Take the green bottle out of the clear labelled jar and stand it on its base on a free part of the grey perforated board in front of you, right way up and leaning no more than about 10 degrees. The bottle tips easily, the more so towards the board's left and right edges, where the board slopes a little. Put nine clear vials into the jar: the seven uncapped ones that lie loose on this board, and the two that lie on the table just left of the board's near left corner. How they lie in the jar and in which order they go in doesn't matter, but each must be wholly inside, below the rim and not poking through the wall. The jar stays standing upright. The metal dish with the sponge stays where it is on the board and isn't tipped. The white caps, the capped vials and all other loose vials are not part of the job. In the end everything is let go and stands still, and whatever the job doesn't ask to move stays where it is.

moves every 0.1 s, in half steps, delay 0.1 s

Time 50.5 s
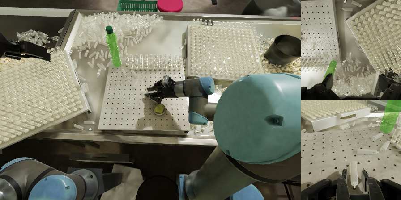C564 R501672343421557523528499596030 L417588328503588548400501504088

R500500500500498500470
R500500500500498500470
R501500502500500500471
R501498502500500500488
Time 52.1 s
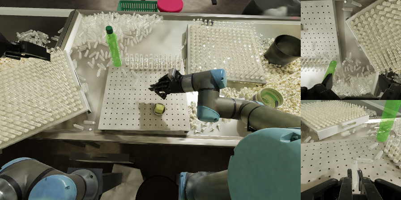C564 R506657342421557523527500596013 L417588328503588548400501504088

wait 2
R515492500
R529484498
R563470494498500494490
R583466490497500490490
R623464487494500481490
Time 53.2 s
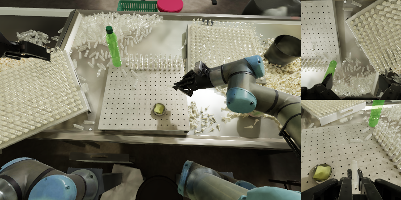C564 R538648338432571519527500596013 L417588328503588548400501504088

R666476482490500467490
R666476482490500467490
R666476482490500467490
R665474480490500467490
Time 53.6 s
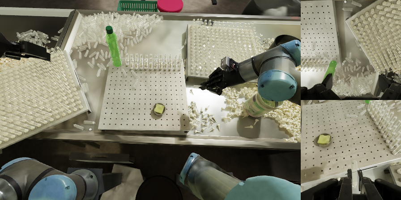C564 R564645336446583515527500596013 L417588328503588548400501504088

R665474480490500467490
R665476480490500467490
R665476480490500467490
R665476480490500467490
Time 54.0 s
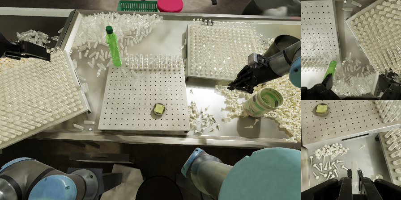C564 R594640333464593510527500596013 L417588328503588548400501504088

R665476480491500469490
R657478481491500469490
R649478483492500471490
R625492486493500475490
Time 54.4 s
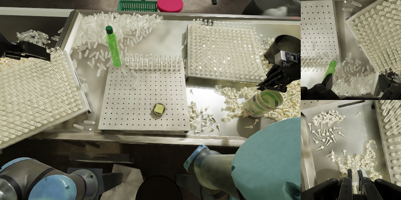C564 R627635329486599504527500596013 L417588328503588548400501504088

R611506488494500479490
R578540489495500485490
R562560492497500488490
R529590493496500495490
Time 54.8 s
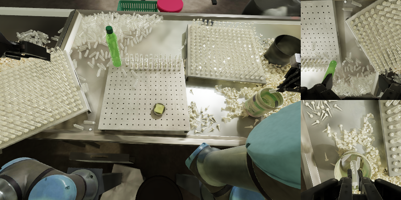C564 R646638327498600501527500596013 L417588328503588548400501504088

R515602495
R501598498
R499582498
R499566498
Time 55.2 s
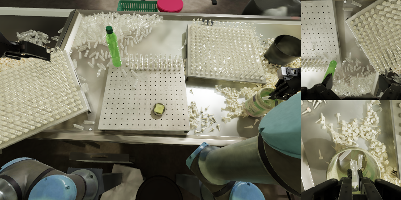C564 R649653327500600500527500596013 L417588328503588548400501504088

R499560496
R499546498
R499536498
R499520498
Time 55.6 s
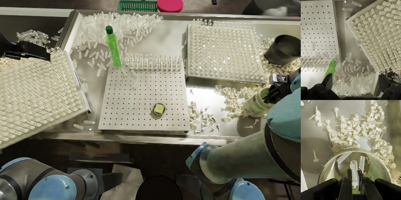C564 R649664327500600500527500596013 L417588328503588548400501504088

R499510498
hold
hold
R499502498500500500514
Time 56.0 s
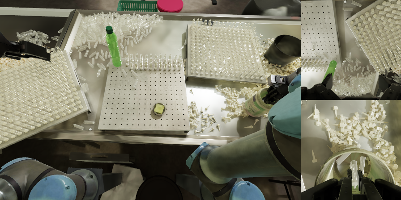C564 R649666327500600500527500596013 L417588328503588548400501504088

R499502498500500500507
R499502498500500500507
hold
R499486498
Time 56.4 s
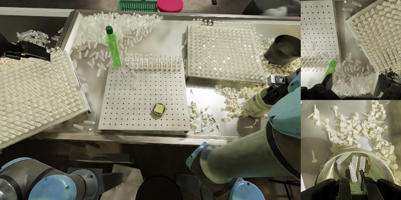C564 R649666327500600500527500596019 L417588328503588548400501504088

R499470498
R500436500
R500414500
R500390500
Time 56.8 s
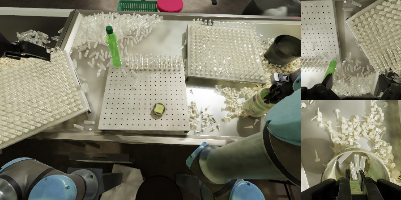C564 R648659326500600500527500596019 L417588328503588548400501504088

R498382501
R483392505502500501500
R467410510505502503500
R437444519508506506519
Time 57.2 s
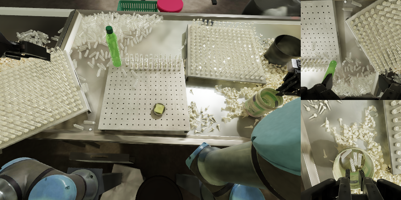C564 R647640326499600500528500596019 L417588328503588548400501504088

R421464523510510505519
R388494531514514511518
R368510535514516513500
R351522540517516516500
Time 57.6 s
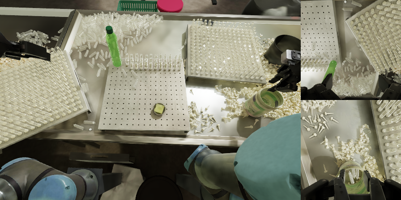C564 R635634330496600506533496594038 L417588328503588548400501504088

R349522540517516516500
R347524539518518518500
R345524541516518518500
R345524541516518518500
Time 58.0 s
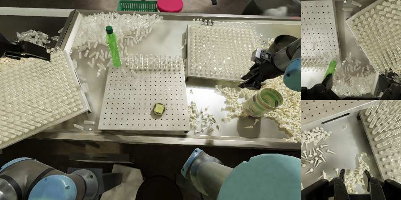C564 R605639338486597519545489589038 L417588328503588548400501504088

R345524541516516518500
R347524539514516519500
R345524540514516519500
R345524540512516519500
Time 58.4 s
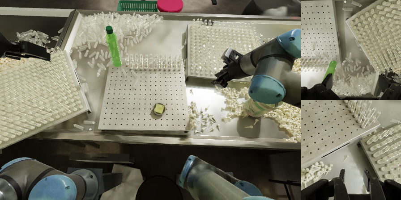C564 R580643345479593529554487583038 L417588328503588548400501504088

R345524540514516521500
R347524539513516521500
R345524540513516521500
R345524540511516522500
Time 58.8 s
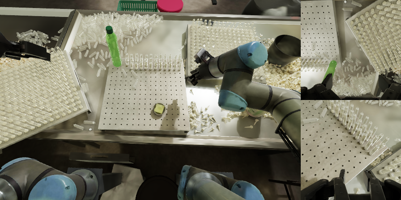C564 R549648353470586541565488575038 L417588328503588548400501504088

R346526537513514523500
R346526537511514524500
R346526537511514524500
R353524537511514522500
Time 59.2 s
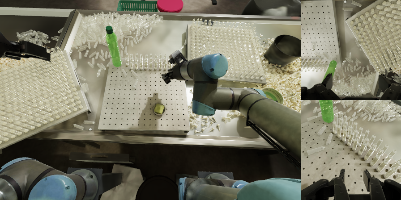C564 R522652360462578550573492567038 L417588328503588548400501504088

R358524536511512522500
R378524532507508517500
R391526528506506515500
R417528522505504509500
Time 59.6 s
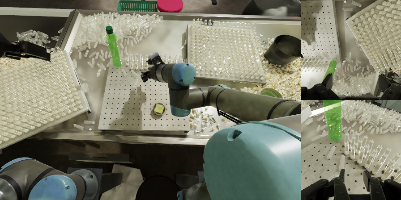C564 R499656366457570557578498562038 L417588328503588548400501504088

R430528518502504506500
R456522513
R467516508
R486508502
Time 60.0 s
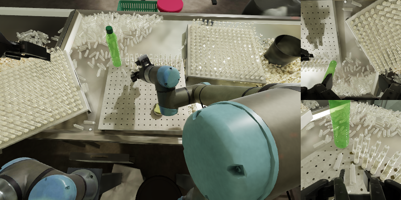C564 R486661370456568559580500560038 L417588328503588548400501504088

R492502500
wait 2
R497510503
R493520506502498499500
R491538511
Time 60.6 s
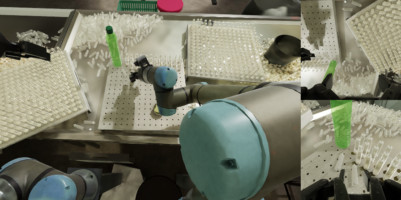C564 R485662370456567559580500560038 L417588328503588548400501504088

R491544513502496499500
R491542511
R492532509
R496522507
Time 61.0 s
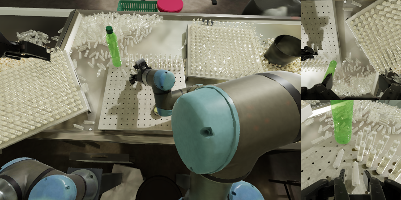C564 R483670372455567559579499561038 L417588328503588548400501504088

R495518506
R497510503
R496504501
R498500501500498500461
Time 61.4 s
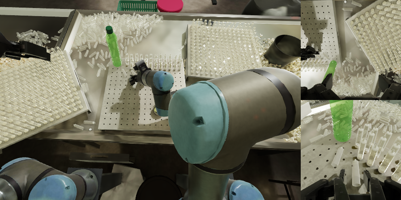C564 R483672373455567559579499562038 L417588328503588548400501504088

R498500501500498500461
R500500500500498500463
R501500502500500500481
R504490499500500500486
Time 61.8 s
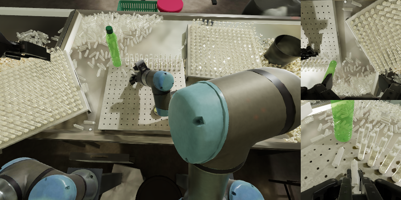C564 R482672373454567559578499562014 L417588328503588548400501504088

R505478494500500500486
R509454489500500500486
R512440484
R514436485
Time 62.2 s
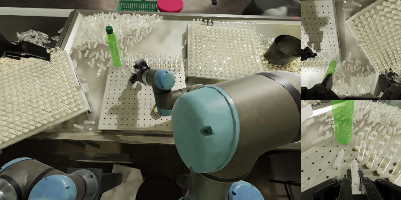C564 R483667372454567559578499562014 L417588328503588548400501504088

R513444486
R508460491
R506472492
R503488497
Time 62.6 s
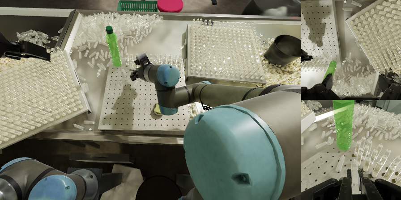C564 R485658369454567559578499562014 L417588328503588548400501504088

R501494498
hold
hold
R514492498
R526486495
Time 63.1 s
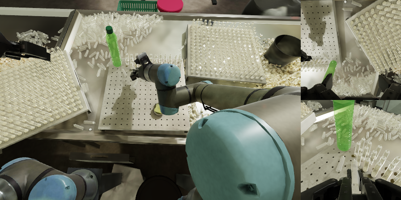C564 R486657369454567559578499562014 L417588328503588548400501504088

R559474487498500499490
R579470479494500495490
R616468470489500491490
R635474464484500488490
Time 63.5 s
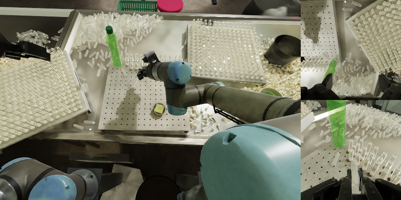C564 R496652366456569557578499562014 L417588328503588548400501504088

R653476461481502487490
R655478460481500487490
R657480460483500486490
R657480460481500487490
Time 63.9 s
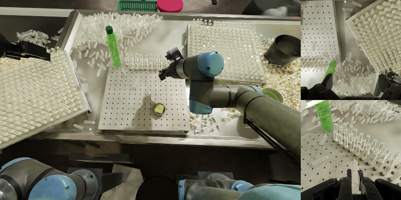C564 R523648359462579549578500562014 L417588328503588548400501504088

R657480460481500485490
R655480460481500485490
R658478462483500484490
R657478460483500484490
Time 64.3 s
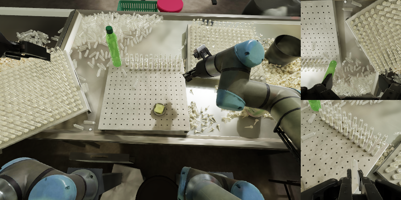C564 R551645352469587539578500562014 L417588328503588548400501504088

R659478459481500485490
R659480459481500485490
R660480461481500485490
R657478460483500484490
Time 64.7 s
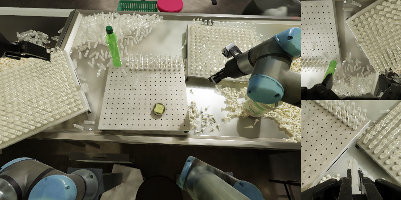C564 R576641345477593529578500562014 L417588328503588548400501504088

R657478460481500485490
R657480460481500485490
R659480459481500485490
R659480459481500485490
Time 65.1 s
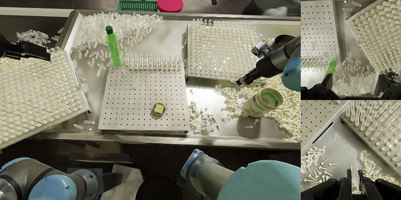C564 R608637337487598517578500562014 L417588328503588548400501504088

R649480462481500487490
R642484464482500489490
R618500469486500489490
R604514471489500491490
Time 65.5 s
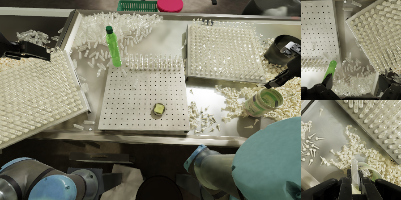C564 R635634330495600506578500562014 L417588328503588548400501504088

R573546480491500492490
R559568487492500494490
R527594494
R513602496
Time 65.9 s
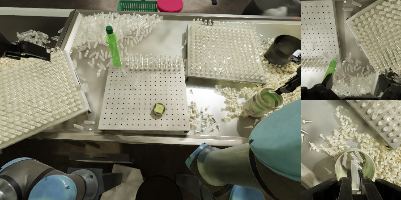C564 R648642327500600500578500562014 L417588328503588548400501504088

R501592498
R502578499
R502564499
R502560499
